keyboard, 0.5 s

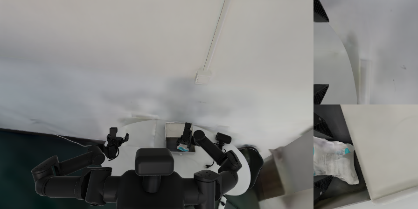R 255 1221 534, 6 99 11, 96 -2 -29, 71. L -258 1083 574, 3 58 82, 100 -1 -3, 108. Camera 1253, 2 78 62, 100 -2 0

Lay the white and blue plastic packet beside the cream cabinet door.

R> a6 r24 s15 k10 q14 j3 x41 L> x1
